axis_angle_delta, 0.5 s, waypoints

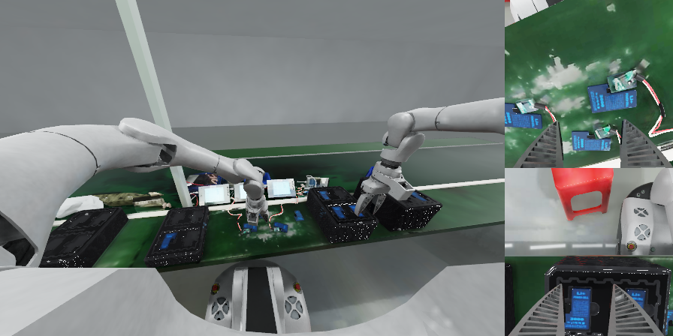R 222 -490 168, 0 0 -100, -12 99 0, 66. L 290 -6 50, 32 -7 -95, 20 98 0, 85. Base. Camera -239 25 654, 88 -1 -48, -1 -100 0

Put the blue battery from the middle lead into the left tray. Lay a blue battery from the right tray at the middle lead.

right position: 0.0 0.0 0.0; rotation: -0.20 0.98 0.01 0.1; gripper: 6.6
left position: 0.0 0.0 0.0; rotation: 0.25 0.81 -0.53 0.1; gripper: 8.5
base: 2.5 0.0 -0.4
